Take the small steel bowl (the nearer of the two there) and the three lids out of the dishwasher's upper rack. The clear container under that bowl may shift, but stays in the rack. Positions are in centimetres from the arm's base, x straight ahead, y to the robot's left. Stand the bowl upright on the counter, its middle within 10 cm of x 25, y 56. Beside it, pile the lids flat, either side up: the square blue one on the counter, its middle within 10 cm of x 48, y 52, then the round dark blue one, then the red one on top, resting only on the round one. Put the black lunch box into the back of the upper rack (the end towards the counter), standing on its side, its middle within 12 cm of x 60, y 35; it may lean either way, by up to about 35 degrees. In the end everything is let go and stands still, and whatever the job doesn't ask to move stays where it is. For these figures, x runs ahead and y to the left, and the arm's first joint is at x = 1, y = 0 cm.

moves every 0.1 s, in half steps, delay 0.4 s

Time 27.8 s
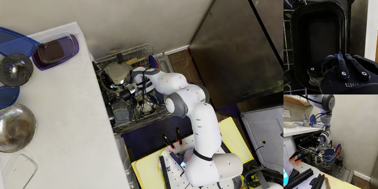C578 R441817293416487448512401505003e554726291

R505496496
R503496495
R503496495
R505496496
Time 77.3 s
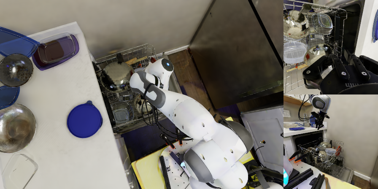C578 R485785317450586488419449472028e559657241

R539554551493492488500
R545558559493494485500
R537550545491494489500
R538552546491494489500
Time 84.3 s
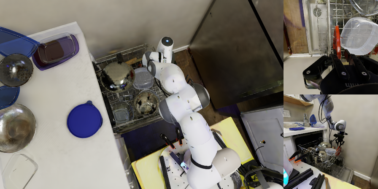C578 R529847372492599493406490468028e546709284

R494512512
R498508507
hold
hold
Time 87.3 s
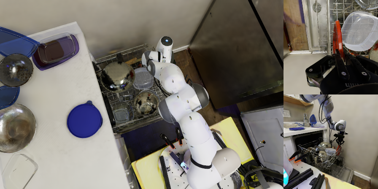C578 R527842377491600497406490467013e546706283

R488348425490506519490
R461370395484504531490
R443388373482504541490
R435412373483502545490
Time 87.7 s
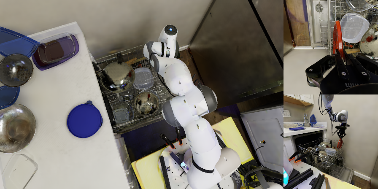C578 R530815379489599498406489467013e550691277

R441430380484502544490
R447440391487502541490
R460456416491502533490
R460456419493502532490
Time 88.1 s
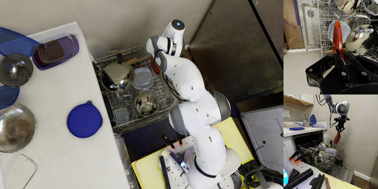C578 R523797367475596490409473469013e555678270

R457452419491502533490
R452446413491502536490
R462452428491502530490
R463450427491502530490
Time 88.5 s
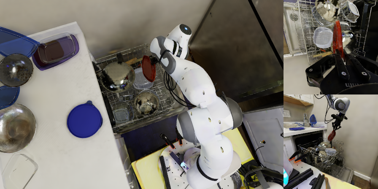C578 R516789354458589484415455472013e560669263

R459448425493502532490
R454444419491502536490
R463454429493504529490
R465452428493504529490
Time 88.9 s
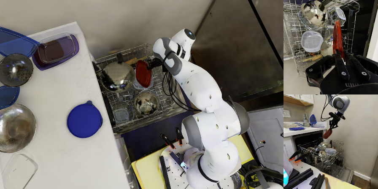C578 R510784345447583480422444474013e563665259

R462450425491504530490
R457444419489504534490
R467454434492504528490
R466454433493504529490
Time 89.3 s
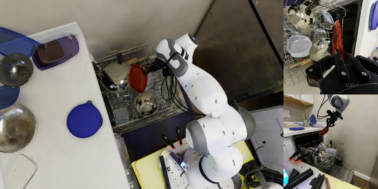C578 R504778336436573476431432476013e565662255

R460454429493506529490
R452452423493506532490
R464460437493506526490
R461462436493504523490
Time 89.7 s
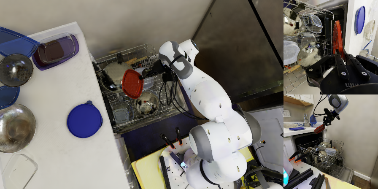C578 R498771327427562472441422480013e567659251

R456464433492506525490
R446464428492506528490
R458472439494506521490
R455478439494506518490
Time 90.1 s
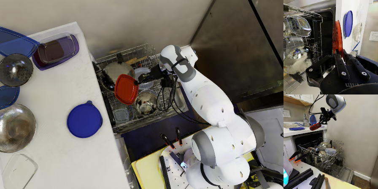C578 R490765316419549469453413484013e568657247

R448480439494506518490
R437480433494506521490
R448486442495506517490
R444492445496506514490
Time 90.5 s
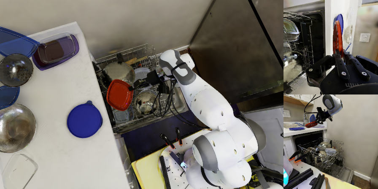C578 R483762308415540467462408487013e568656245

R440496446496506511490
R432498442496506511490
R445502452496506508490
R443512456498506507490
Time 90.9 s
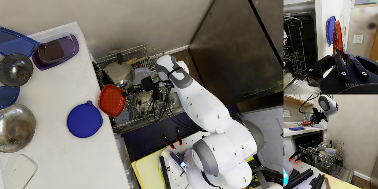C578 R474760300411531466470405490013e567656243

R439520460498508504490
R427528459500508503490
R439532467500508500490
R437536467499508498490
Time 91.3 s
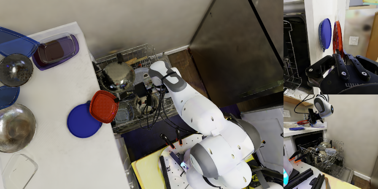C578 R463758291410524464478403492013e564656242

R432538468497508500490
R425538465498508501490
R434536473500506500490
R437542479499506498490
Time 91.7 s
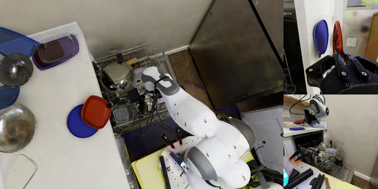C578 R455759284409521464480402492013e561657242

R443546487499508498490
R447548492499508498490
R452548492500508497490
R463542499500506497490
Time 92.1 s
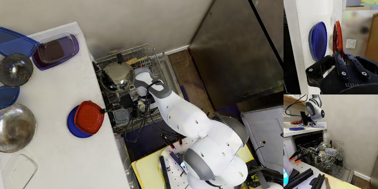C578 R446761277409518464483402493013e558658243

R473542504501506494490
R478542508501508494490
R482542510501508494490
R482542507501508494490
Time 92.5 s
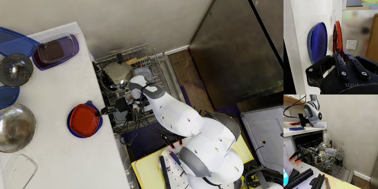C578 R440764274408516464485401494013e554661245

R484542505501508494490
R484542505501506494490
R484540505501506494490
R485534507501506494490
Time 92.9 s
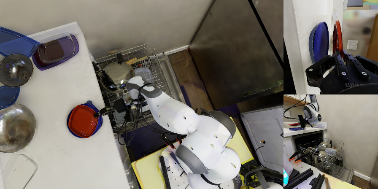C578 R438767274408516464485401494013e552662247

R485528507501506494490
R488524507501508494490
R489522506501508494490
R491522508501508494490
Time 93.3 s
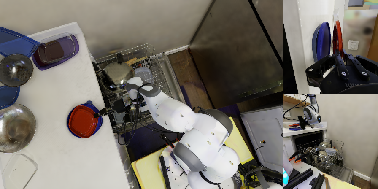C578 R437770274408516464485401494013e551663248

R492524506501506494490
R493520504501504494490
R494514502
R497508503
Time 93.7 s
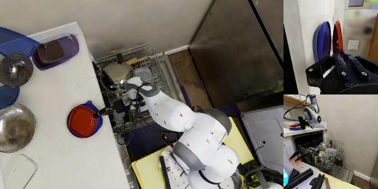C578 R437770274408517465485401494013e550664249

R500506503
R503506503
R503506503
R504506502
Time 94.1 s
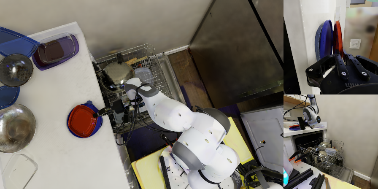C578 R436772274408518466483402494013e550664249

R503506500
R503506500
R503506500
R503506500
R503506500
R503506500
R500506500504500486516
R499506498508500472516
R497506497514500460515
R494484487514498457507
R501480486515496452500
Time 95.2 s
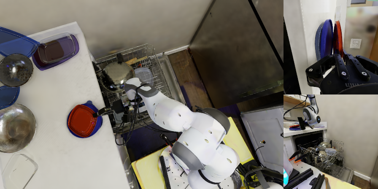C578 R436774275408522468479403493017e550664248

R507482486515496452500
R525480493511498457500
R538480500510498461500
R560474513505494478500
